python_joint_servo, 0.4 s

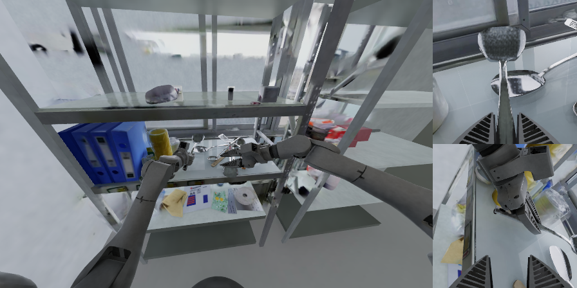R joints -23 -68 -31 -124 22 -13 41, 551 -19 154, 40 78 -49, 81 -4 59, 41. L joints 40 12 9 -120 -6 65 1, 720 184 73, 89 -8 -45, -16 -98 -15, 24. Base. Camera 51 22 541, 87 -1 -50, 0 -100 1
right.servo_j([-0.396, -1.185, -0.547, -2.168, 0.378, -0.219, 0.714])
right.gripper.move(0.041)
left.servo_j([0.697, 0.201, 0.150, -2.099, -0.104, 1.134, 0.016])
left.gripper.move(0.024)
base.move(0.000, 0.000, 0.000)

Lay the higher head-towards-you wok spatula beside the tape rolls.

right.gripper.move(0.042)
left.servo_j([0.606, 0.014, 0.108, -2.010, -0.067, 1.229, 0.170])
left.gripper.move(0.000)
